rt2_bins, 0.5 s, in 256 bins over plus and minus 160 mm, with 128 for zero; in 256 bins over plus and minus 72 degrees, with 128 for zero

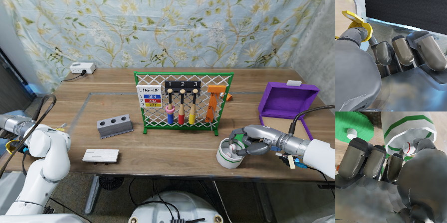R 361 -208 76, -2 50 -86, -100 -2 1, 21, tips -51 -145 234, -51 -177 235, -22 -139 139, -2 -145 134, 13 -153 126. L 362 598 118, -33 69 -64, 56 69 46, 0, tips -45 165 212, -47 176 213, -21 151 135, -3 156 125, 14 163 110. Camera 24 20 630, 69 2 -73, 1 -100 -2

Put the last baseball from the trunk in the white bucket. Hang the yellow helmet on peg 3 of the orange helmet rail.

0 135 103 155 130 126 122 151 125 134 130 126 123 129 128 128 128 128 128 128 128 128 128 132 45 151 113 136 75 255 128 128 128 128 128 128 128 128 128 128 128 128 128 128 128
